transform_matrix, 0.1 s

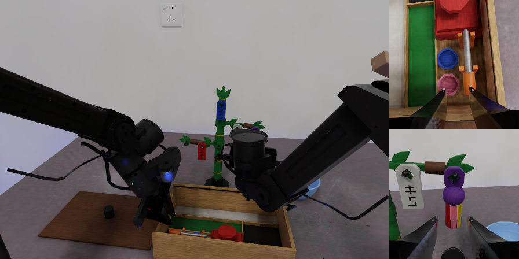R 449 -75 164, 99 -10 -11, -10 -100 -1, 32. L 258 108 83, 10 -47 -88, -99 0 -11, 23. Camera -195 -17 478, 92 14 -38, 15 -99 0
right matrix: 0.106 -0.099 0.989 0.449 -0.019 -0.995 -0.098 -0.075 0.994 -0.008 -0.108 0.164; gripper: 0.032
left matrix: -0.055 -0.993 0.101 0.258 -0.883 0.002 -0.469 0.108 0.465 -0.115 -0.878 0.083; gripper: 0.023

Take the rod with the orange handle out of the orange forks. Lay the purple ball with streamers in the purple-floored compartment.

left matrix: 0.018 -0.998 -0.058 0.252 -0.887 0.011 -0.462 0.110 0.462 0.060 -0.885 0.079; gripper: 0.022
